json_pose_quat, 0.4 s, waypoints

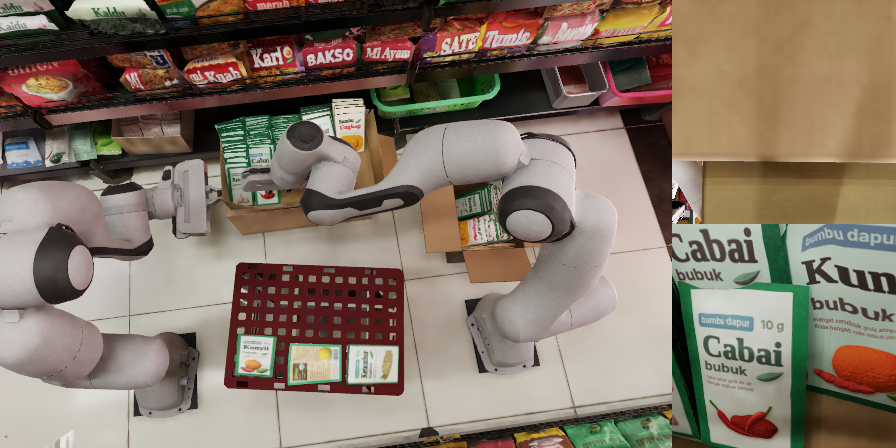R 371 95 248, 1 30 -95, 6 -95 -30, 42. L 380 246 230, 1 -100 3, 100 1 -1, 0. Camera -33 -3 1273, 28 -3 -96, -12 -99 0
{"right": {"position": [0.371, 0.095, 0.248], "rotation": [0.152, -0.988, -0.031, -0.009], "gripper": 0.042}, "left": {"position": [0.380, 0.246, 0.230], "rotation": [0.510, 0.487, 0.496, -0.507], "gripper": 0.000}}

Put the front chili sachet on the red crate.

{"right": {"position": [0.377, 0.110, 0.219], "rotation": [0.163, -0.986, -0.033, 0.008]}, "left": {"rotation": [0.510, 0.487, 0.496, -0.506]}}
